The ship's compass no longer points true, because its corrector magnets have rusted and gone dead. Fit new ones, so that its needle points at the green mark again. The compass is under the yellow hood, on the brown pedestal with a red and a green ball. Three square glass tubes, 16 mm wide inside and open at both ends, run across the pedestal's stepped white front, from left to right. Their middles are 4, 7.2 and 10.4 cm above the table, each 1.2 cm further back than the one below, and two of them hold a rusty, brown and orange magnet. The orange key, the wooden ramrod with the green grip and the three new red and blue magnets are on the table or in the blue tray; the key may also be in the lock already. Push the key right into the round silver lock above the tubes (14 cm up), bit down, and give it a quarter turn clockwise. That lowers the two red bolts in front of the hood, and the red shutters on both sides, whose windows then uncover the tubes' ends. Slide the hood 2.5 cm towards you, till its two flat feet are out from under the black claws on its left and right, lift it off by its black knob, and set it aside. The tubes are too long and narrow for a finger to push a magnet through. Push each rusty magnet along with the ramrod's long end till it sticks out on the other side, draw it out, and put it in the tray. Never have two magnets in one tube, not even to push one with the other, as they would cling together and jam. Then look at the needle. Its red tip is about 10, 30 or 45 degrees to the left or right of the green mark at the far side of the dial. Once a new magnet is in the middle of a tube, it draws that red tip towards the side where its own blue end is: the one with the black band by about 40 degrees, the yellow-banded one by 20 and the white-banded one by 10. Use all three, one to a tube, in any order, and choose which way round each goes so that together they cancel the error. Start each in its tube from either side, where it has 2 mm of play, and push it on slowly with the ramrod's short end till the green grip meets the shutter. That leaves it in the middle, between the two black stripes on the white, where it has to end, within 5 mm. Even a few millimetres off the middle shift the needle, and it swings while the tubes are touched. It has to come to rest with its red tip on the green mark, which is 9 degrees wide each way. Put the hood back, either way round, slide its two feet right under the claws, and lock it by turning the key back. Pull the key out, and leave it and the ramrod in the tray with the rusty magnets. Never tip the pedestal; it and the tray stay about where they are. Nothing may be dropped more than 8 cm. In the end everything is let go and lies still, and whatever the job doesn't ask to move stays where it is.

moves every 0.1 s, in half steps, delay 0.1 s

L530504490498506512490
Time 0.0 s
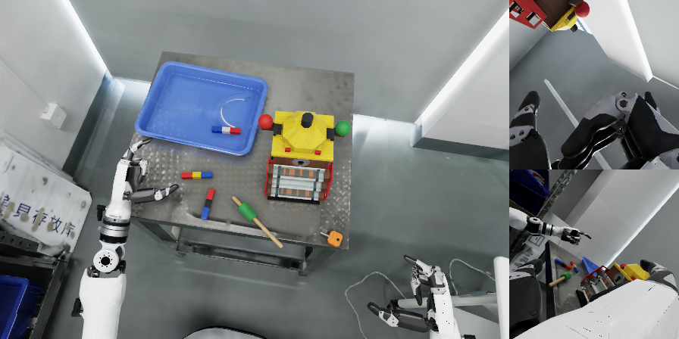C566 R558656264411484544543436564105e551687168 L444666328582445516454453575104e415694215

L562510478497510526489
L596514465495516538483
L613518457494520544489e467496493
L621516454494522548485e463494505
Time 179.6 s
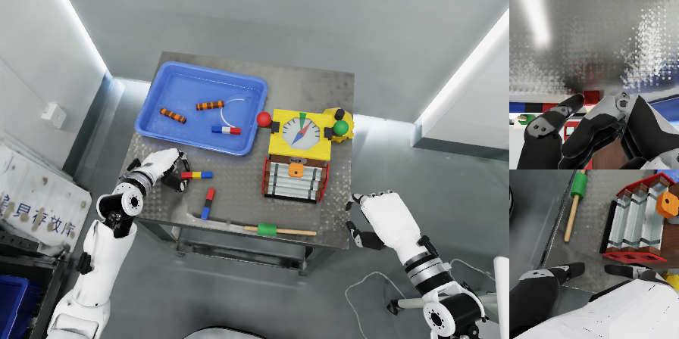C566 R545667298449580532489457590021e583668193 L453697334580560503497499600019e408684246

hold
hold
L500500500500500500477
L500500500500500500477
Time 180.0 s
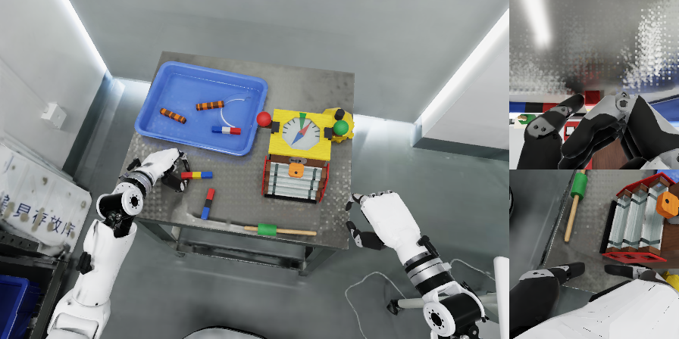C566 R545667298449580532489457590021e583668193 L453697334580560503497499600016e408684246

L500500500500500500492
L500500500500500500492
L500500500500500500492
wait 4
L504466499
L506432497
L558440486504510501492
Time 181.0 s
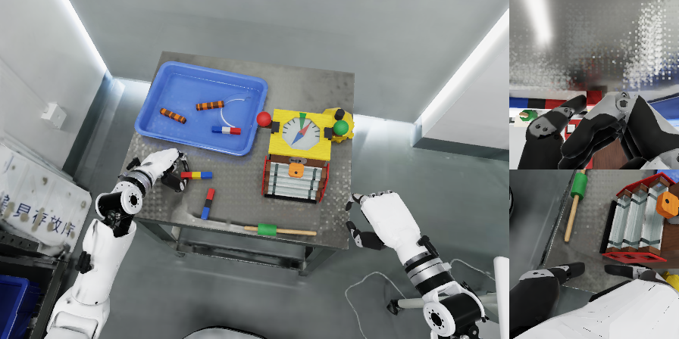C566 R545667298449580532489457590021e583668193 L454692333580560502497501600013e410683248

L607474470504520501492
L629498457502524498492
L616498463502520498492e567508497
L588498474502512498492e559506498
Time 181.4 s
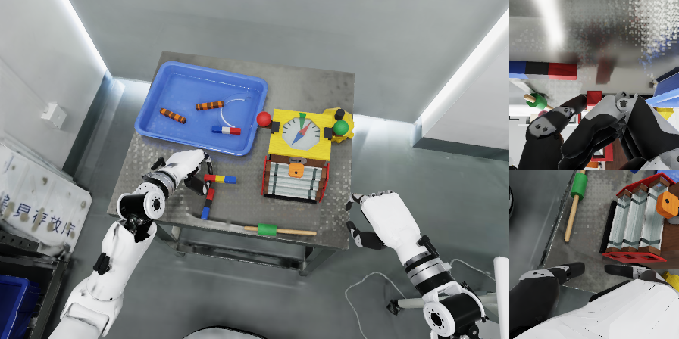C566 R545667298449580532489457590021e583668193 L472689328580560494508499600013e415682251

L569498483500508498492
L535498495
L514496498
hold
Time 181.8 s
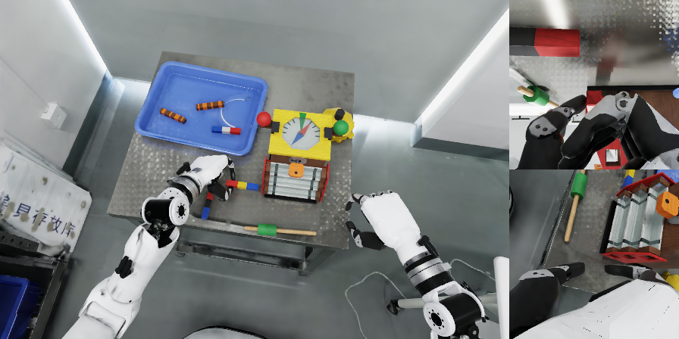C566 R545667298449580532489457590021e583668193 L483689325580560490513498599013e423682251

hold
hold
L506498499
L512498498500498500492
L512496498
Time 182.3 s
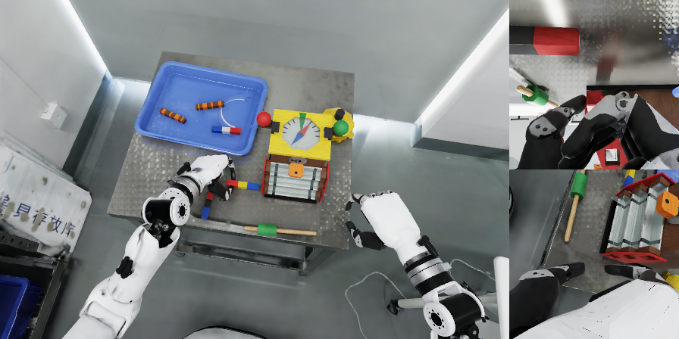C566 R545667298449580532489457590021e583668193 L484689325580560491513498599013e423682251

L514498498
L514500500
L514500498
L512500498
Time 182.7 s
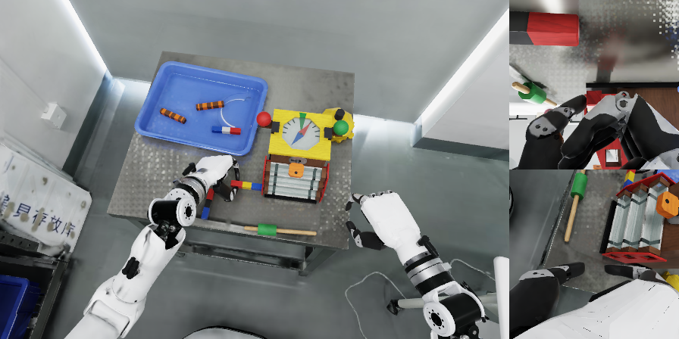C566 R545667298449580532489457590022e583668193 L487689324580560491512498599013e426682252

L514500498
L512500500
L512498500
L514500498
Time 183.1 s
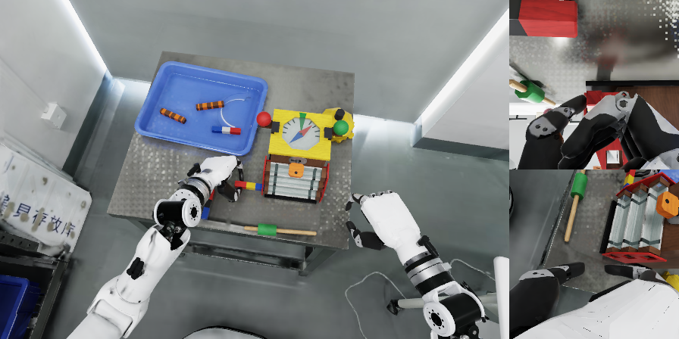C566 R545667298449580532489457590022e583668193 L489689324580560491512498599013e427682252

L514500498
L514500498
L514500498
L512500500
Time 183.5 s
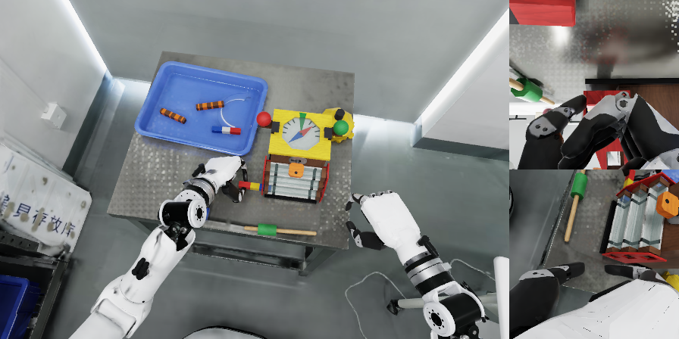C566 R545667298449580532489457590022e583668193 L492689324580560491512498599013e429681252

L508500499
hold
hold
hold
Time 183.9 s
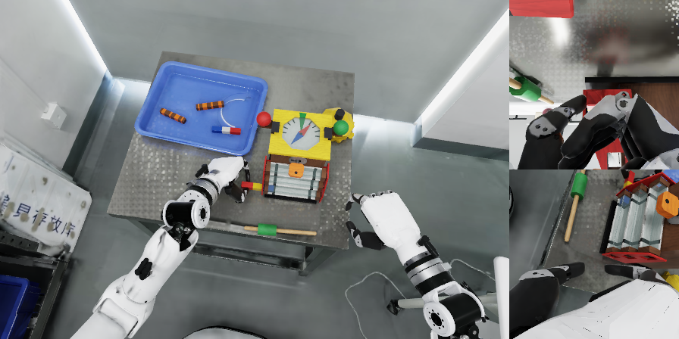C566 R545667298449580532489457590022e583668193 L493689323580560491512498599013e430681252

hold
L508500499
L516500498
L521498497
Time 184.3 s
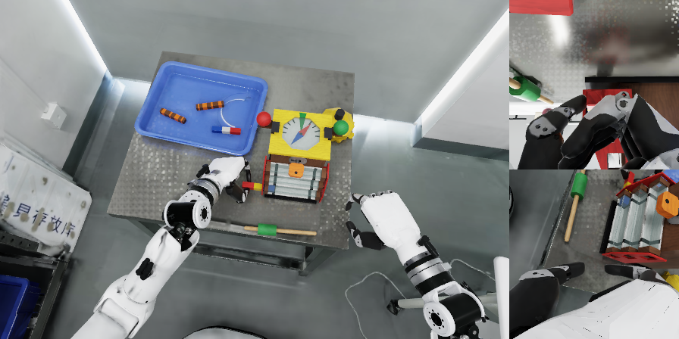C566 R545667298449580532489457590022e583668193 L494689323580560491512498599013e431681252

L520498499
L518500498
L518500498
L510500497500500500518
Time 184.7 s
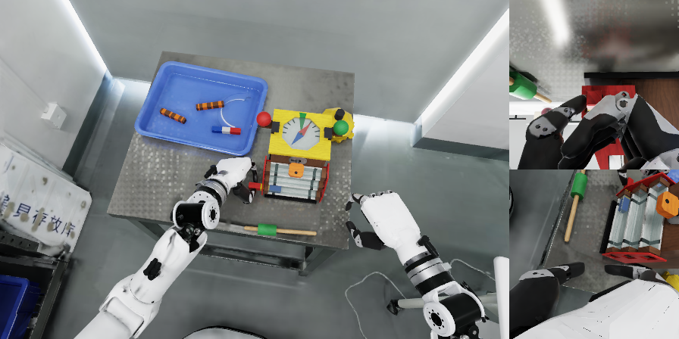C566 R545667298449580532489457590022e583668193 L498689323580560491512498599013e433681252

L504498499500500500518
L500500500500498500513
hold
hold
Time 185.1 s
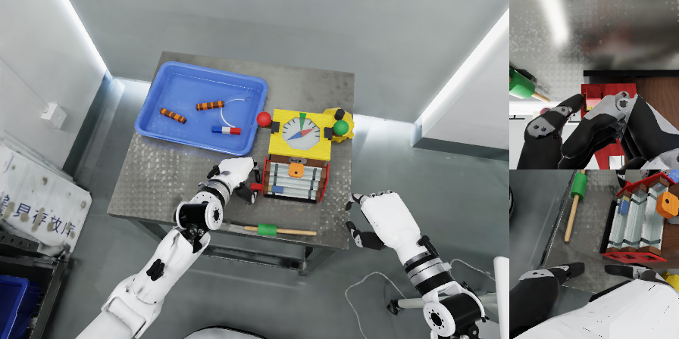C566 R545667298449580532489457590022e583668193 L499688323580560492512498599019e434680253

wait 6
L489474505
L479446507
L464418544502500502500
L456414571503498505500
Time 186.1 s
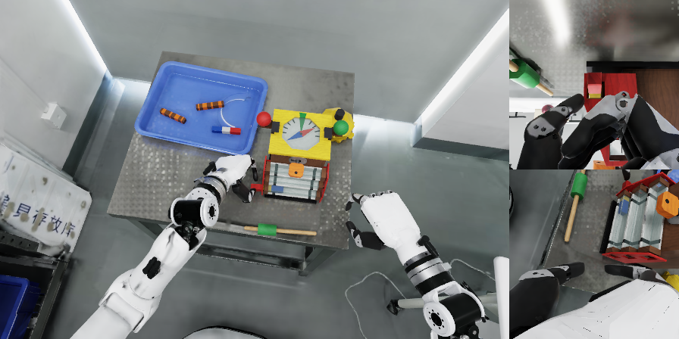C566 R545667298449580532489457590022e583668193 L496683323579560490513500599019e433678256

L449460592503496506500
L449514594503498506500
L443546595501496508500
L442546597499496508500
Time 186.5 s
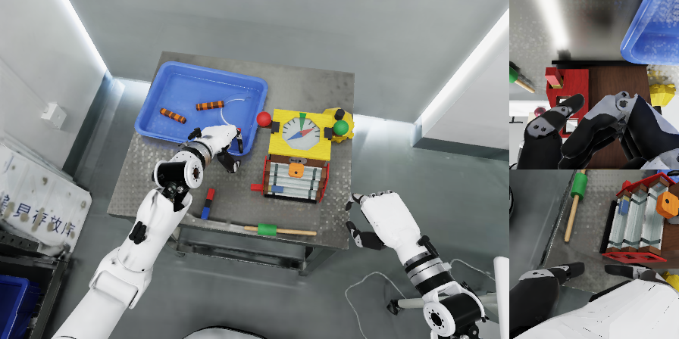C566 R545667298449580532489457590022e583668193 L487679340576564492512499599019e430669265

L442526601499496508500
L439508607501496508500
L447500596503496508500e492432547
L455502579501496506500e494434542
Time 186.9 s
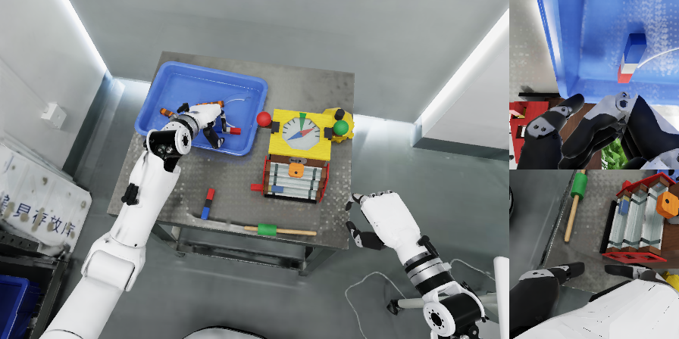C566 R545667298449580532489457590022e583668193 L474686362572569493509500600019e429661272

L474518545
L489530519
L500524502
L500510500
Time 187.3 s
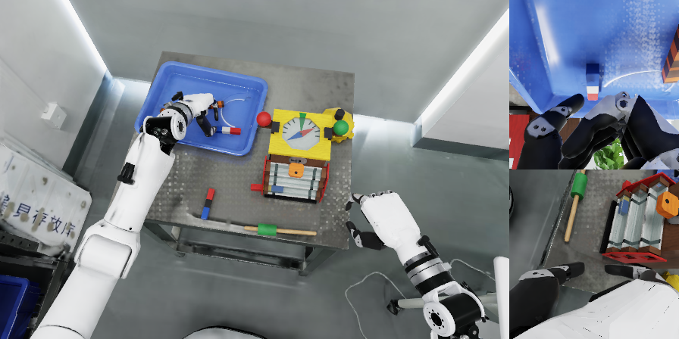C566 R545667298449580532489457590022e583668193 L471691368570571494509500600019e429656275

hold
hold
L502496502
L502496502
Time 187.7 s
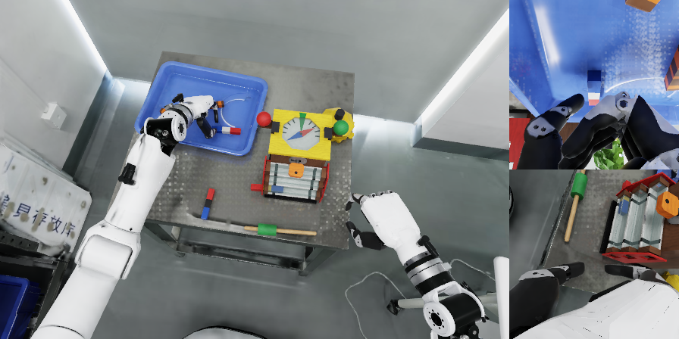C566 R545667298449580532489457590022e583668193 L471691368570571494509500600019e429656275

hold
hold
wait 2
L500504500500504500500
L500506502
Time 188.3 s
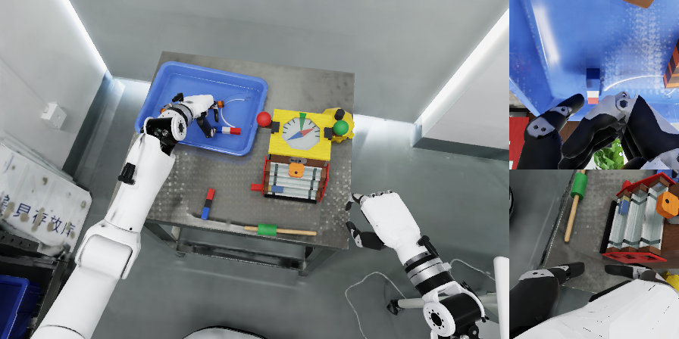C566 R545667298449580532489457590022e583668193 L471691368571570493509500600019e429656275

L497508504500504500500
L497506504500506500500
L497510504
L497512504500504502500
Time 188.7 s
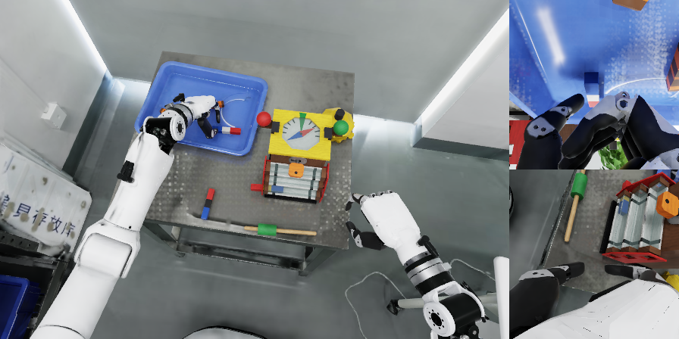C566 R545667298449580532489457590022e583668193 L472692369570570491513500599019e429655276

L498514502
L498512500
L500512500
L500516498
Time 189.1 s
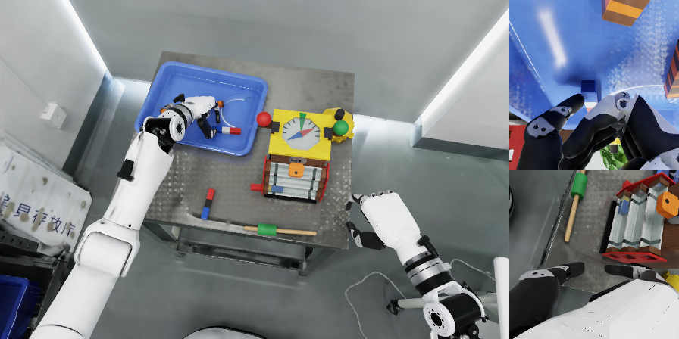C566 R545667298449580532489457590022e583668193 L471694369570571490515500599019e429655276

L500518498
L498516498
L499510496
L498506498
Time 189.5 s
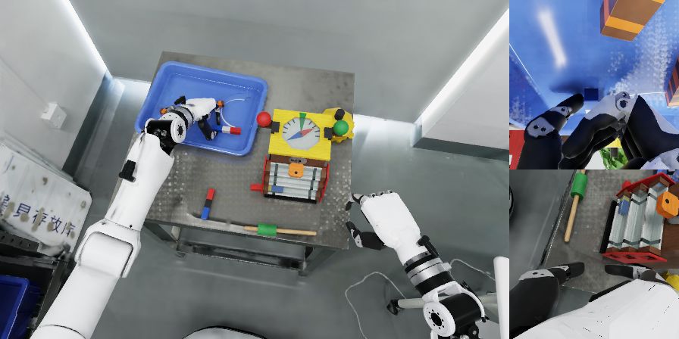C566 R545667298449580532489457590022e583668193 L471696369570571490515500599020e429655276

L500504498
hold
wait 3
L500502500500500500477
L500502500500500500477
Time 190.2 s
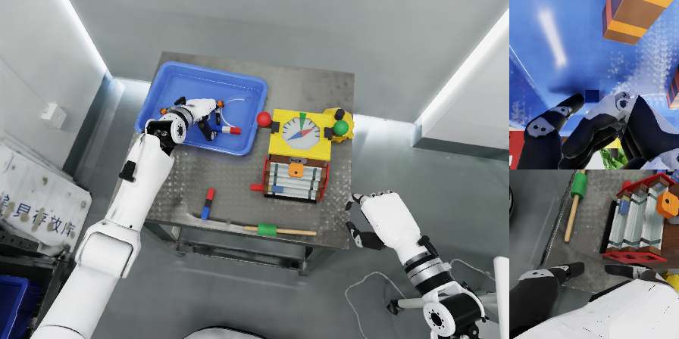C566 R545667298449580532489457590022e583668193 L471697369570571490515500599016e429655276

L498502500500500500492
L498502500500500500492
L498502500500500500492
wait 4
L500474498
L500446498
L507426475
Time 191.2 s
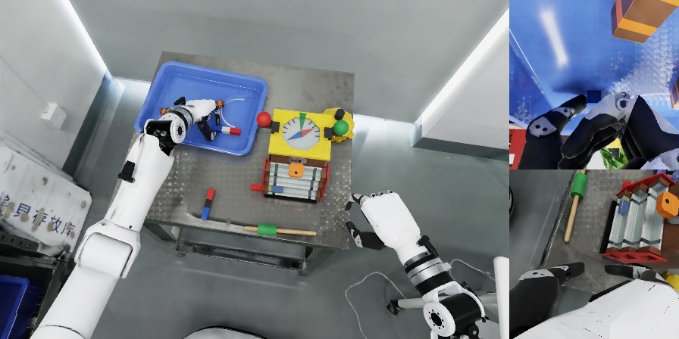C566 R545667298449580532489457590022e583668193 L471694368570571488515502599013e428657275

L515422450
L522456414
L524480396504498499492
L526494386
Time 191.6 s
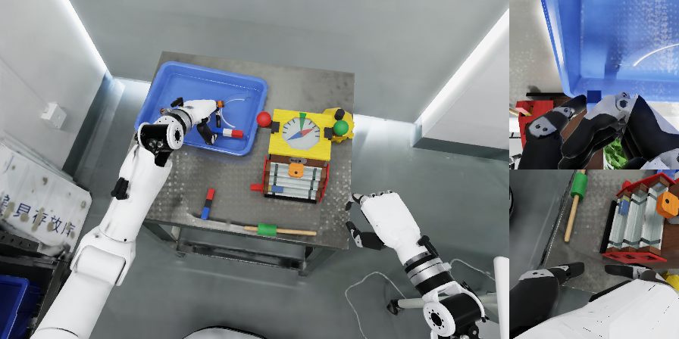C566 R545667298449580532489457590022e583668193 L475683353570571491513500599013e424663271

L528494385
L526492397
L525492406
L528492441
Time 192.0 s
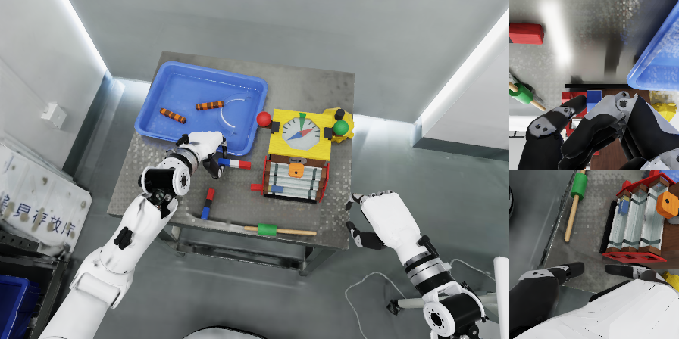C566 R545667298449580532489457590022e583668193 L479682331570570491513499599013e421672264

L534494470502500500492
L526494489
L512492498e517504496
L504490503e511504495
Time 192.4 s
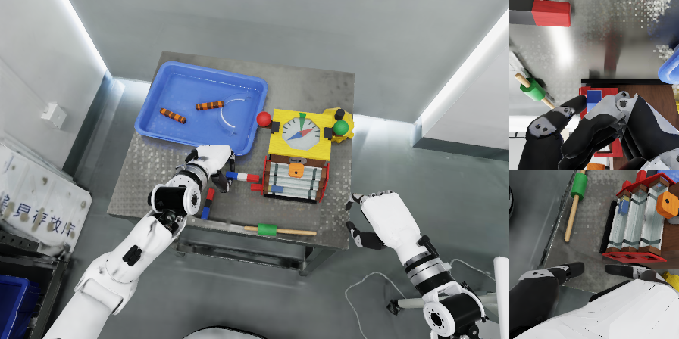C566 R545667298449580532489457590022e583668193 L483682328570571492513499599013e423673262

L504494501
L502494502
L500494502
L502494502
L502496502
L500496502
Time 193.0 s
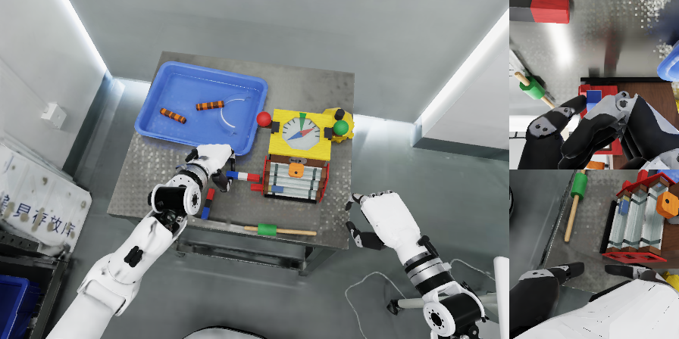C566 R545667298449580532489457590022e583668193 L484681327570571492513499599013e424674262

hold
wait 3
L506500499
L512498498496502501492
L512500498
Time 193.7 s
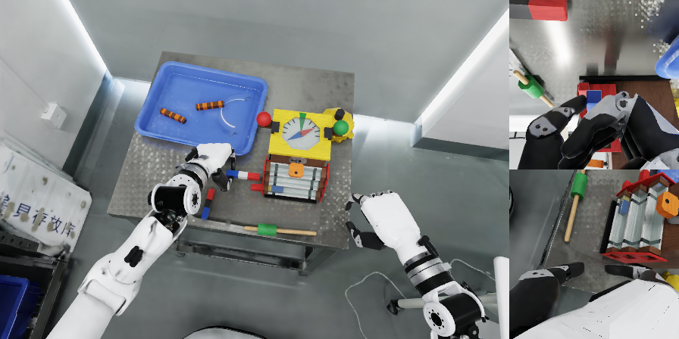C566 R545667298449580532489457590022e583668193 L485681328570571491513500599013e425673262

L512500500
L515502496
L515502496e519506493
L514502498e519506493
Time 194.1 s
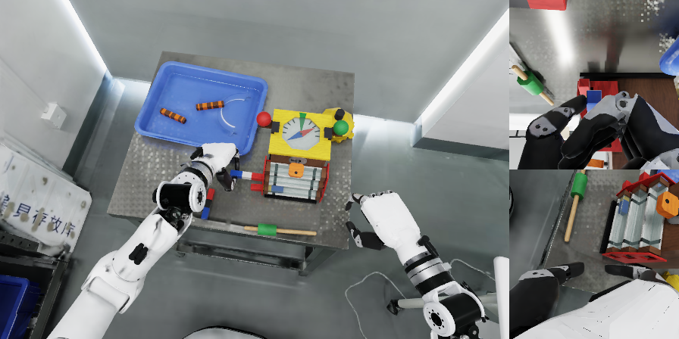C566 R545667298449580532489457590022e583668193 L487680328570571491514500599013e427673263

L515504496
L513504496
L515504496
L517502496
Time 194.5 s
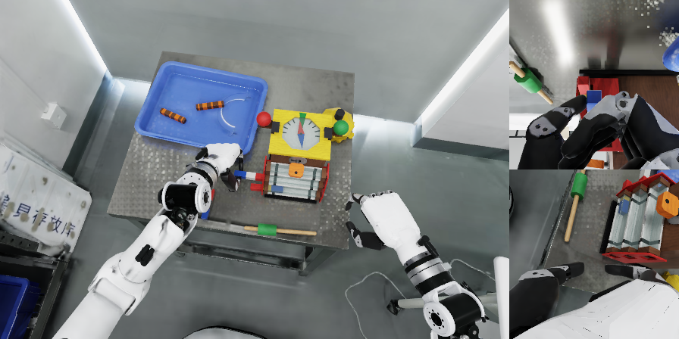C566 R545667298449580532489457590022e583668193 L489681327570571490514500599013e430673262

L514502498
L514502498
L517502496
L515500496
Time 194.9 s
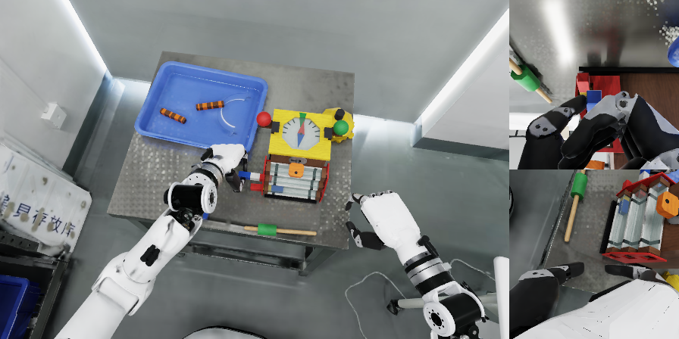C566 R545667298449580532489457590022e583668193 L492681327570571490514500599013e431673262

L508500497
L504502499
L502502498
hold
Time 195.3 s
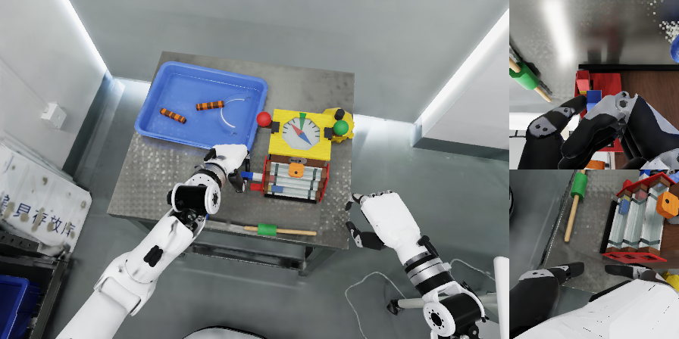C566 R545667298449580532489457590022e583668193 L493681327570571490514500599013e432672262

hold
L512502498
L521502497
L523500497
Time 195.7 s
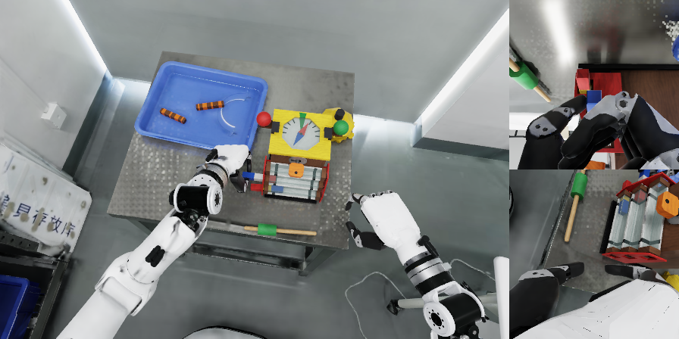C566 R545667298449580532489457590022e583668193 L494681326570571490514500599013e433672262

L523500497
L523500497
L521500497
L512498498500500500518
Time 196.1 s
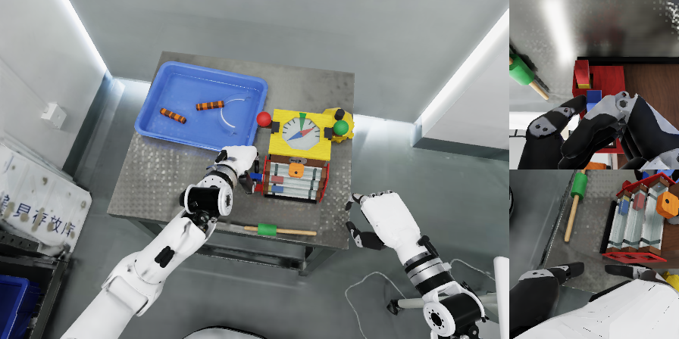C566 R545667298449580532489457590022e583668193 L498681326570571490514501599013e436672262

L504500499500500500518
L500500500500500500513
hold
hold
